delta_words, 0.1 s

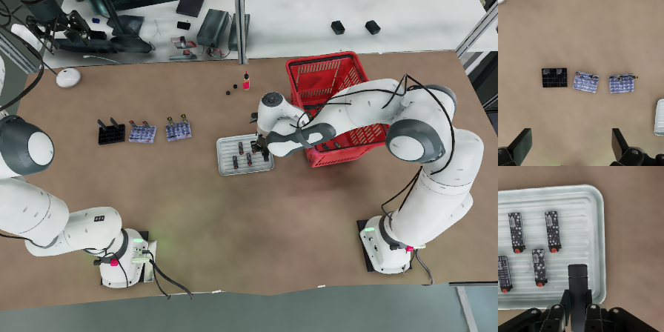R 61 1077 543, -1 100 -5, 99 2 11, 21. L -570 635 706, 1 100 -1, 99 -1 15, 88. Camera 1166, -1 91 41, 100 1 0

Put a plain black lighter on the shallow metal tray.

R left 7 down 47 away 10 tipaway 2 ccw 2 tipright 1 close 21
